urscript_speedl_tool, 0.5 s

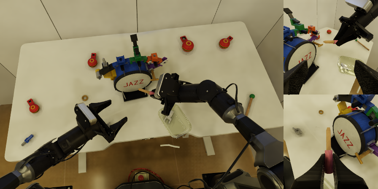R 44 673 321, -67 68 30, 28 -15 95, 12. L -89 643 243, 75 22 63, 66 -9 -75, 80. Camera 868, 0 90 43, 100 1 0

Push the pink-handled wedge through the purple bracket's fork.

speedl(in_tool([-0.029, 0.054, 0.005, -0.02, 0.07, 0.71]), a=5) # right
rq_move(255) # right
speedl(in_tool([0.001, -0.019, -0.008, 0.15, -0.09, -0.71]), a=5) # left
rq_move(50) # left
